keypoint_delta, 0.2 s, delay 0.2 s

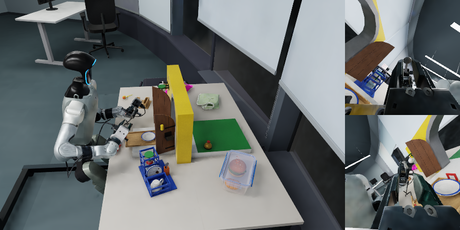R -225 732 994, 35 -28 90, 80 58 -13, 25. L -196 714 1089, 40 -65 -64, -80 -59 11, 17. Camera 909, 0 57 82, 100 0 0

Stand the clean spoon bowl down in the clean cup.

R504496504495500502502506501 L500499499513509500486489503
